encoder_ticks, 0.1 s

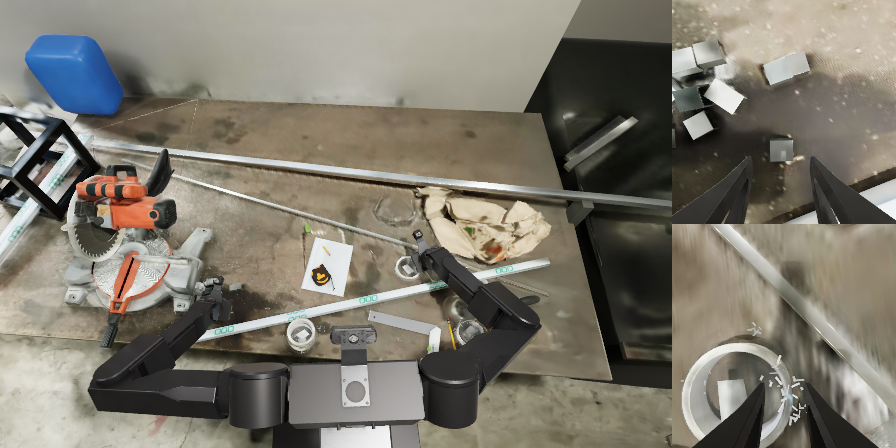R joints -43 45 65 -78 -62 -6 47, 512 -274 44, 41 18 -89, 41 -91 0, 31. L joints 22 -72 -59 99 74 14 -32, 352 414 49, 42 -9 -90, -19 -98 1, 44. Camera -134 36 1385, 52 -1 -86, -3 -100 -1
1560,2559,2784,1156,1339,1974,2582,31,2296,1225,1375,3177,2892,2211,1683,44

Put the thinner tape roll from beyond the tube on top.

1565,2544,2791,1188,1344,1985,2569,31,2296,1225,1375,3177,2892,2211,1683,44
